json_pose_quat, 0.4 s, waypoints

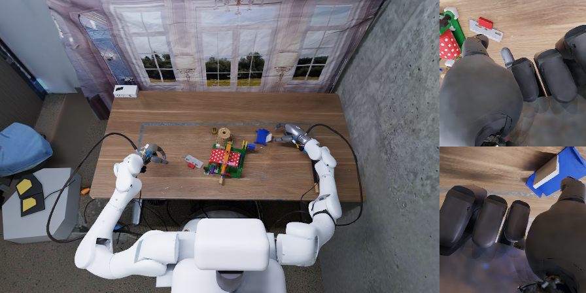R 668 -296 70, 12 51 -85, -98 22 -1, 58, tips -74 -127 235, -69 -195 235, -26 -135 139, -12 -143 129, 5 -151 122. L 447 291 181, -17 -41 -90, 82 45 -36, 25, tips -68 151 218, -67 184 218, -32 147 125, -13 153 117, 9 153 118. Camera -107 31 1335, 48 0 -88, 1 -100 1
{"right": {"position": [0.668, -0.296, 0.070], "rotation": [0.214, -0.601, 0.751, 0.168], "gripper": 0.058, "thumb": [-0.074, -0.127, 0.235], "index": [-0.069, -0.195, 0.235], "middle": [-0.026, -0.135, 0.139], "ring": [-0.012, -0.143, 0.129], "little": [0.005, -0.151, 0.122]}, "left": {"position": [0.447, 0.291, 0.181], "rotation": [0.026, 0.474, 0.851, -0.225], "gripper": 0.025, "thumb": [-0.068, 0.151, 0.218], "index": [-0.067, 0.184, 0.218], "middle": [-0.032, 0.147, 0.125], "ring": [-0.013, 0.153, 0.117], "little": [0.009, 0.153, 0.118]}}

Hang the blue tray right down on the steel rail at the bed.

{"right": {"position": [0.673, -0.271, 0.032], "rotation": [0.214, -0.601, 0.751, 0.170], "gripper": 0.061, "thumb": [-0.073, -0.128, 0.235], "ring": [-0.012, -0.144, 0.129]}, "left": {"rotation": [0.026, 0.474, 0.851, -0.224], "gripper": 0.027, "thumb": [-0.068, 0.152, 0.218], "index": [-0.067, 0.183, 0.217]}}
